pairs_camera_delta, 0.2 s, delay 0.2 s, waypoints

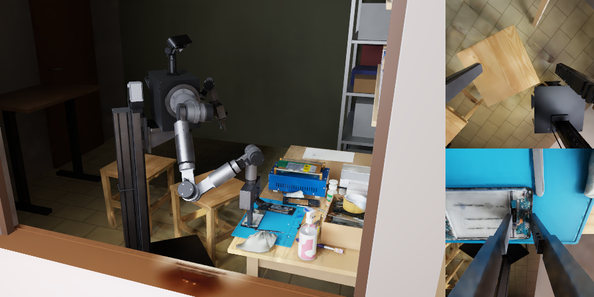R 111 299 1728, 0 94 34, -33 32 -89, 22. L 2 -118 2581, 25 88 39, 30 31 -90, 92. Base. Head -45 48. Camera 899, 0 -94 -34

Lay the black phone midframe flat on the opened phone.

R: position x=-1 y=+1 z=+0 rotation rx=-0.3 ry=-0.6 rz=-0.5 grip=+14 | L: position x=+0 y=+0 z=+0 rotation rx=+0.0 ry=-0.2 rz=-0.2 | base forward=+0 left=+0 turn_left=+0.1 | head pan=+0.1 tilt=+0.0
